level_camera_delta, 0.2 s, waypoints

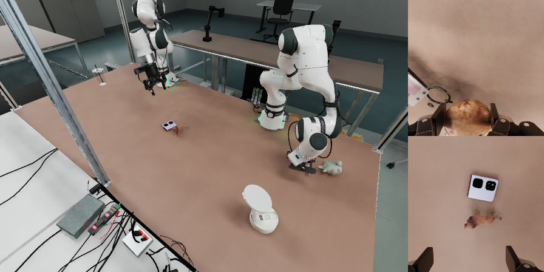R -272 609 1090, 24 95 -19, 62 0 78, 89. L 525 853 757, 17 86 49, -94 0 33, 57. Camera 892, 0 66 75, 100 0 0

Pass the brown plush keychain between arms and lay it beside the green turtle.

R500500500500500500501 L501512495498502501460
